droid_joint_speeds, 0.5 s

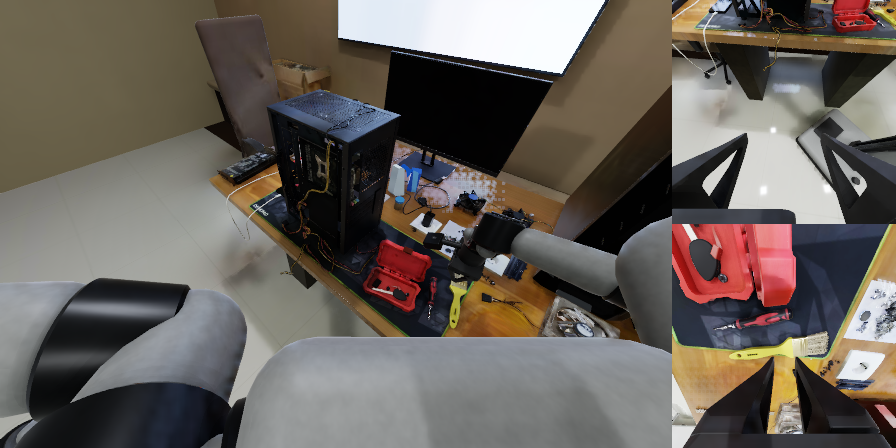R joints -13 65 -35 -133 -9 76 -52, 404 -260 87, 6 -3 -100, 84 -54 6, 25. L joints 23 117 -55 -105 46 -64 -6, 200 397 87, 63 -48 -61, -61 -80 0, 89. Torso joints 658. Base. Camera 62 61 634, 70 0 -72, 0 -100 0

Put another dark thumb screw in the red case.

[0.18, 0.03, 0.67, 0.68, 0.56, -0.04, 0.07, 0.71, 0.00, 0.00, 0.00, 0.00, 0.00, 0.00, 0.00, 0.00, 0.000, 0.000, 0.000, 0.000]
